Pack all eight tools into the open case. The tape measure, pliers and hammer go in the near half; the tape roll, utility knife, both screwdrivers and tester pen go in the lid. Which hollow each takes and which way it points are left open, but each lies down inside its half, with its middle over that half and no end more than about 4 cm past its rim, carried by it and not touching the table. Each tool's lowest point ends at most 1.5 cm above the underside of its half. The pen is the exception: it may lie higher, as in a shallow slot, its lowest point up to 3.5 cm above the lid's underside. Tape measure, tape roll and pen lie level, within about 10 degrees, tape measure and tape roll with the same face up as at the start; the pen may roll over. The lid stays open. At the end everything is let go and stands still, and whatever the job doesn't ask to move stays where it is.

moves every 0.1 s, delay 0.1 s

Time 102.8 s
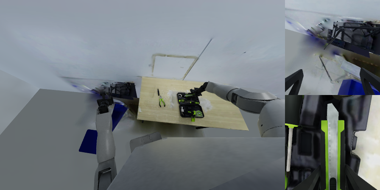C562 R653716364473596498492500600037e645593285 L410679335469563571595516527089e461646193 E485562

R499503500
R499500500500501501514
R500499500500501501511
R501499500500501500510
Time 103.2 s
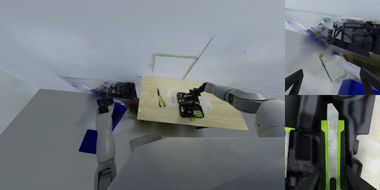C562 R652718364473596498492500600041e643595285 L410679335469563571595516527089e461646193 E485562

hold
R498499501
R498499501
R499499501
hold
R499499501
R498499501
R498499501
R498499501
R499499501
R499498501
R498499501
R499496501
R499493501
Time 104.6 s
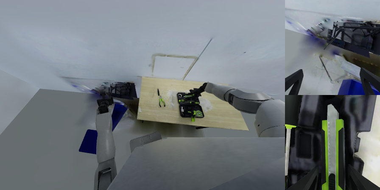C562 R653718363473596498493500600046e643594285 L410679335469563571595516527089e461646193 E485562

R500481500
R503470500
R504459502501503500500
R502456504501506499500
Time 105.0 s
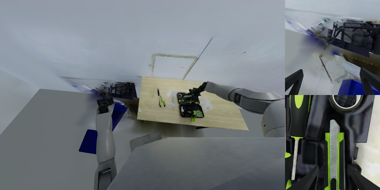C562 R649712363472596497493501600046e648589283 L410679335469563571595516527089e461646194 E485562

R481464505500513501500
R461474508500519502500
R440487509500525503500
R429494508500528504500
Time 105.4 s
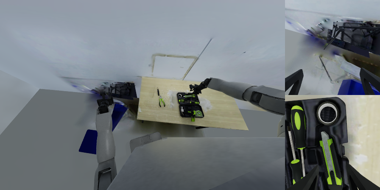C562 R641700366472596505517499599046e657580279 L410679335469563571595516527089e461646193 E485562

R426498508501530504500
R429501504500530503500
R427502503500530503500
R424501504500530504500
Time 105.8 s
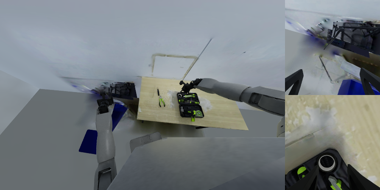C562 R614699372475594521559498581046e656582279 L410679335469563571595516527089e461646193 E485562

R423502504500529504500
R423503503500529503500
R421504502500530503500
R418504502501532503500e456548503
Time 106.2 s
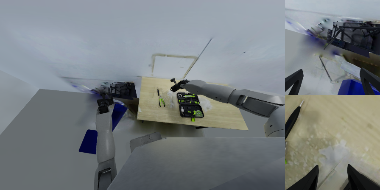C562 R587698377483593534587498549046e648593281 L410679335469563571595516527089e461646193 E485562

R419506503501532503500e448551504
R418508502501531503500e440551505
R433511500500525503500e447541504
R448513499500519502500e454532503
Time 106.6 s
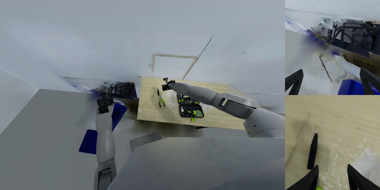C562 R562700379496591541599499513046e632608282 L410679335469563571595516527089e461646193 E485562

R469515499499510501500e469519502
R486514498499503502500
R502510500
R509508502
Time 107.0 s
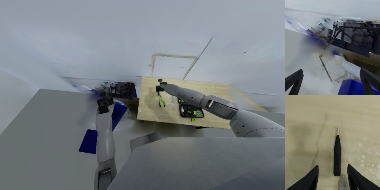C562 R552705379497592540600501504046e622615283 L410679335469563571595516527089e461646193 E485562

R504504501
R502501501
hold
hold
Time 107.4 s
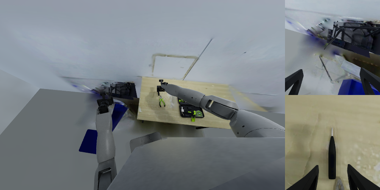C562 R554706379499592540600500503046e622615283 L410679335469563571595516527089e461646193 E485562

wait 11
R500499501
R500500501
R499506501
R497510500
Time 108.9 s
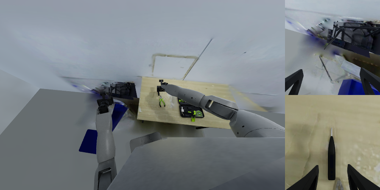C562 R555707380499592540600500503046e622615283 L410679335469563571595516527089e461646193 E485562

R497516499
R497518500
R498520500
R498520500
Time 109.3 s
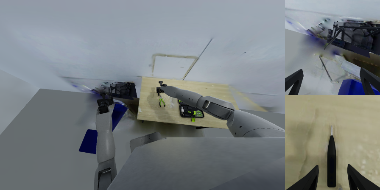C562 R555715379499592540600500503046e618617283 L410679335469563571595516527089e461646193 E485562

R497517500
R497514500
R497507501
R498502501
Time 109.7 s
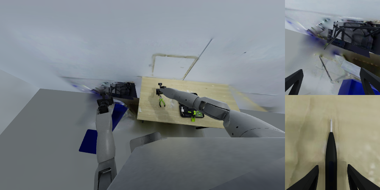C562 R555722379499592540600500503046e615620283 L410679335469563571595516527089e461646193 E485562

R498499501500500500460
R499499500500500500460
R500498500500500499468
R501498501500501499483
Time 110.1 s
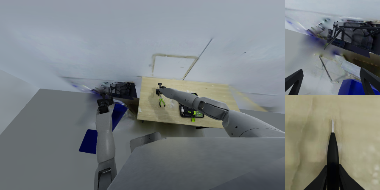C562 R554722379498592540600501503018e614620283 L410679335469563571595516527089e461646193 E485562

R501498501500501499483
R501498500500500500483
R500496500
R500493501
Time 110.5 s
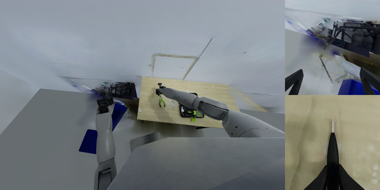C562 R554722379499592540600500503018e614620283 L410679335469563571595516527089e461646193 E485562

R500480501
R501469501
R507457501500498500490
R514452500500496500490
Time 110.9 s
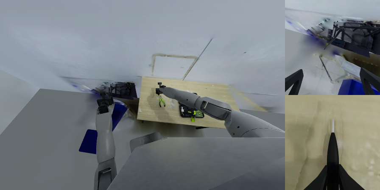C562 R553716378498592540600500504018e618618282 L410679335469563571595516527089e461646193 E485562

R532456495501489500490
R548464491501482499490
R569478485500474498490e564451487
R583487480500469497490e566444484
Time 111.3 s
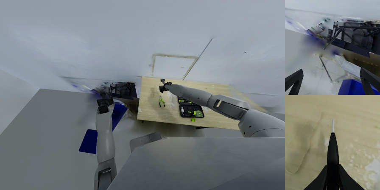C562 R560701377490591540598502520018e633608281 L410679335469563571595516527089e461646193 E485562

R592491477500465497490e564439483
R598492475500462497490e559438482
R578492481499472498490e543452486
R583490482500470498490e538453486
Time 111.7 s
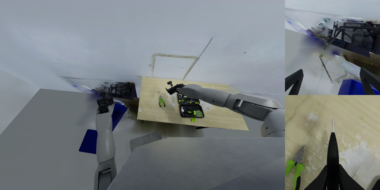C562 R582702369477591534585502553018e650594277 L410679335469563571595516527089e461646193 E485562

R586491483501470497490e532457487
R587493484501469497490
R582493486501471498490
R577492489502472499490
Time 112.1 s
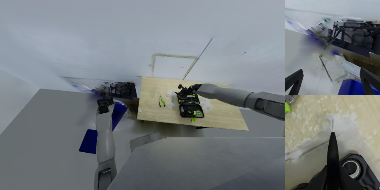C562 R613701360465592520553502585018e661581272 L410679335469563571595516527089e461646193 E485562

R572494487502472500490
R564497487501475500490
R559500488501478499490
R539502494501485499490
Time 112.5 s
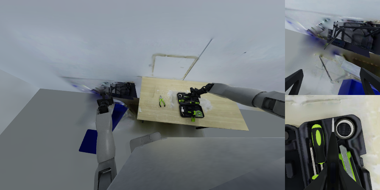C562 R640701353459591506516501599018e663577270 L410679335469563571595516527089e461646193 E485562

R522504499501491500490
R502506501500496501490
R495508501
R495508501
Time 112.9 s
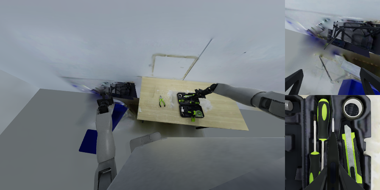C562 R649703352460591502504500600018e662579271 L410679335469563571595516527089e461646193 E485562

R497508502
R499507502
R498507501
R498506500
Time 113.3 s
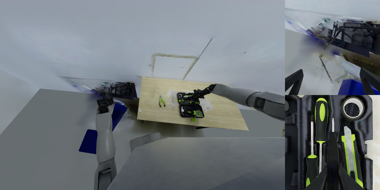C562 R648706353459591502504500600018e660582273 L410679335469563571595516527089e461646193 E485562

R498506500
R498503501
R499501501
hold
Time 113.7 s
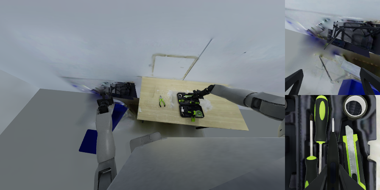C562 R648708352459591501504500600018e659583273 L410679335469563571595516527089e461646193 E485562

hold
R499498501
R498498501
R498498501
R499498501
hold
hold
R500498501
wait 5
R500499500
R500500500
R500504500
R500507500
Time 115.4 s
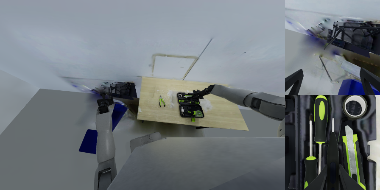C562 R648708353459591502504500600018e658584274 L410679335469563571595516527089e461646193 E485562

R499512499
R498514499
R498514498
R498512498
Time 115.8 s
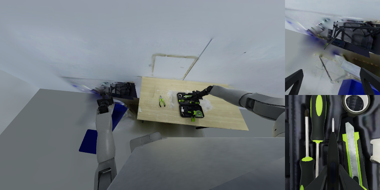C562 R649713353459591502504500600018e656587275 L410679335469563571595516527089e461646193 E485562

R499506499
R500502499
R500500500500499500514
R501499500500500500511
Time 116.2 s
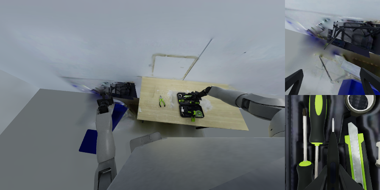C562 R648716353459591502504500600018e654590275 L410679335469563571595516527089e461646193 E485562

R500499500500500500509
hold
hold
hold
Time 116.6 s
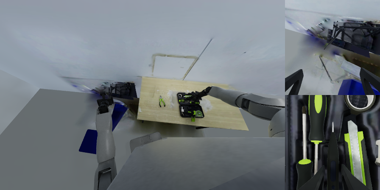C562 R649716353459591502504500600027e654590275 L410679335469563571595516527089e461646193 E485562

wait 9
R500496500
R500493500
R500481500
R504470500
R502462501501497498500
R498459502501494497500
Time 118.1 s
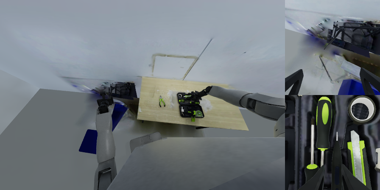C562 R646710351459591500502501600027e657585274 L410679335469563571595516527089e461646194 E485562

R476468502501484497509
R457480501501476496509
R434490501502467495514
R422495500502462495509
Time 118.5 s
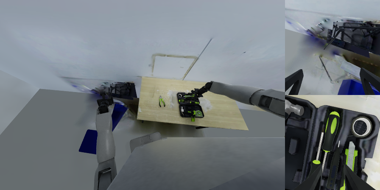C562 R638701351467594492477500597037e661578274 L410679335469563571595516527089e461646193 E485562

R416496502504460496514
R416495504505460496510
R420496502505460496514
R421496501506461497509
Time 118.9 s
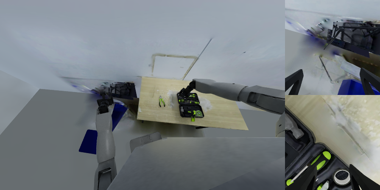C562 R608701350483597482429501570053e654581282 L410679335469563571595516527089e461646193 E485562

R420496501507461498514
R420496500507460498510
R424497500507463499513
R428498501506466500508
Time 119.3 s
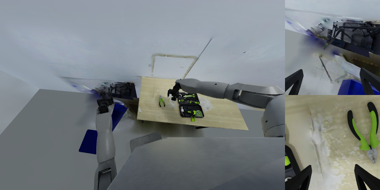C562 R576701349499599487401501516072e642587292 L410679335469563571595516527089e461646193 E485562

R448502501504475501507
R465506501503484501500
R485509501502493500500
R499511502
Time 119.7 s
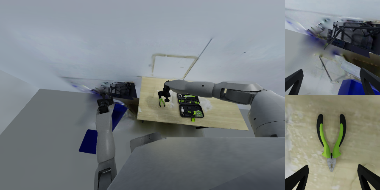C562 R559702349500600491401499490078e633591297 L410679335469563571595516527089e461646193 E485562

R502510501
R502509500
R501505499
R500502500e499504496
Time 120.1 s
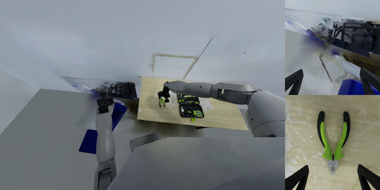C562 R560706349501600492401500489078e631593297 L410679335469563571595516527089e461646193 E485562

Re500503496
hold
R501500498
hold
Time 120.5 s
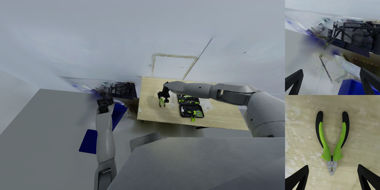C562 R560707349500600492401500489078e631594297 L410679335469563571595516527089e461646193 E485562

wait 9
R500499500
R501501500500501500500
R501506501
R500511500500502501500
R499517500
R499520499
